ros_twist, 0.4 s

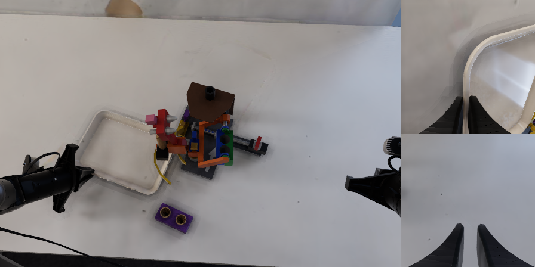R 227 -317 249, 61 -8 -79, -10 -99 2, 12. L 277 297 26, 49 -38 -78, 76 -25 60, 5. Camera -1 -14 873, 43 4 -90, 6 -100 -2

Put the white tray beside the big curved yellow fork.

right_twist: {linear: {x: 0.000, y: 0.000, z: 0.000}, angular: {x: 0.00, y: 0.00, z: 0.00}}
right_gripper: {position: 0.011}
left_twist: {linear: {x: -0.015, y: -0.025, z: -0.001}, angular: {x: -0.01, y: 0.01, z: 0.01}}
left_gripper: {position: 0.000}
